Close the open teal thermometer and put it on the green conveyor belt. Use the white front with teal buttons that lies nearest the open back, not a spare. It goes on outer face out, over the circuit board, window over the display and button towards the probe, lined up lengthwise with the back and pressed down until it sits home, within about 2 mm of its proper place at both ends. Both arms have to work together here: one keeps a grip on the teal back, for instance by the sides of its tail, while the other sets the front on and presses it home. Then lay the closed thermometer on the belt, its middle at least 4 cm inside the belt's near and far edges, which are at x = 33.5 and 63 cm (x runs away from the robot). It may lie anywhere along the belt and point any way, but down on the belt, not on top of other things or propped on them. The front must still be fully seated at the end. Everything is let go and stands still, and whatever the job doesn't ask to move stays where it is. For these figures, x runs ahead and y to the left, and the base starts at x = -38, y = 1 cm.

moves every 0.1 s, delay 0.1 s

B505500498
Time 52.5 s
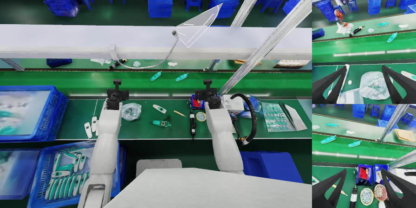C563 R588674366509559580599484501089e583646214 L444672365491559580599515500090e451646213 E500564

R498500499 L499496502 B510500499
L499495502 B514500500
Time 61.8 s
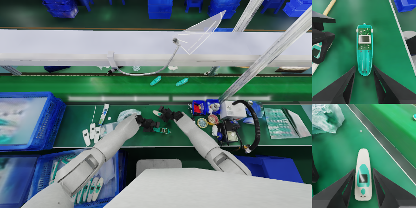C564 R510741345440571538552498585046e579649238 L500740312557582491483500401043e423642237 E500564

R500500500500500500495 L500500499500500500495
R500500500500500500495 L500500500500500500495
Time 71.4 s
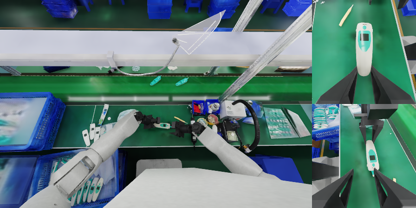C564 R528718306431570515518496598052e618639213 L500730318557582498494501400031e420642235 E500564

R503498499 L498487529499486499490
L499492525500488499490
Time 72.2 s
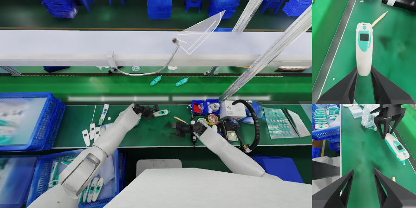C564 R529717306431570515518497598052e619638212 L498726339554583517529500404031e427644238 E500564

L503498530500488499490
L501499533500486499490
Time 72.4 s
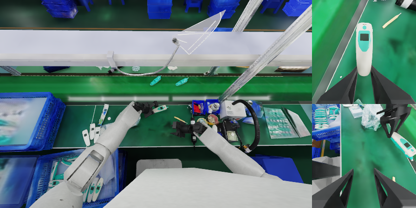C564 R529717306431570515518497598052e619638212 L497726346552583522538501407031e431644241 E500564

L502499529500488499490
L503498530500488499490
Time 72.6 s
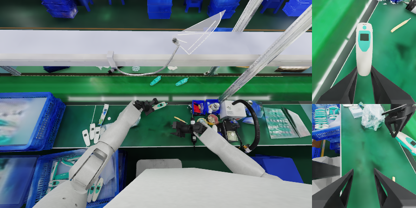C564 R529717306431570515518497598052e619638212 L497727352550583527547501412031e435645243 E500564

L501500535500486500490
L502499530500489499490
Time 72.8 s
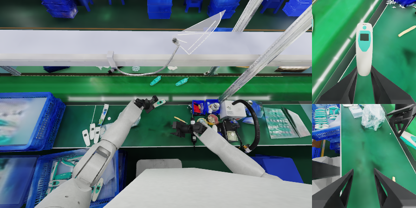C564 R529717306431570515518497598052e619638212 L496727358547583532555501416031e439645245 E500564

L504498531500489499490
L502500535500486499490
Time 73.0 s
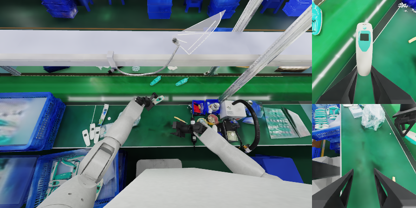C564 R529717306431570515518497598052e619638212 L496728364544583535561501421031e444644249 E500564

L501500530500488499490
L505502527500489498490
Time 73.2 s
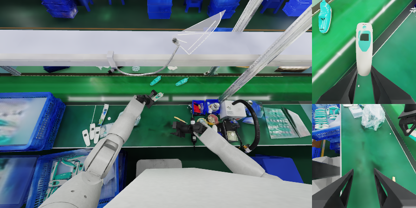C564 R529717306431570515518497598052e619638212 L495728371540583540569502428031e448644252 E500564

L503508528500488499490
L503507520500491500490
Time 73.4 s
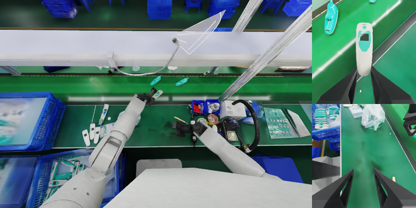C564 R529717306431570515518497598052e619638212 L495730376536583543575501434031e452643256 E500564

L506508513500495499490
L503512510500496499490
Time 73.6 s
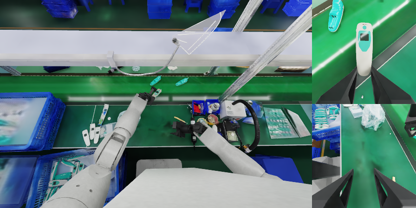C564 R529717306431570515518497598052e619638212 L495732380534583545579502438031e457641259 E500564

L500515508500496500490
L501511507500496499490
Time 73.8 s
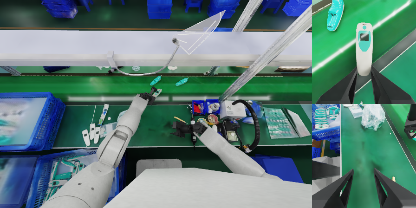C564 R529717306431570515518497598052e619638212 L495735381532583546580501440031e460640262 E500564

L502505506
L503502505
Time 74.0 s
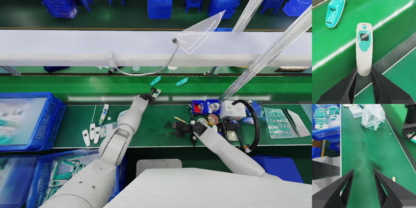C564 R529717306431570515518497598052e619638212 L495738381531583546582501443031e461639264 E500564

L501502505501499499490
L500504506
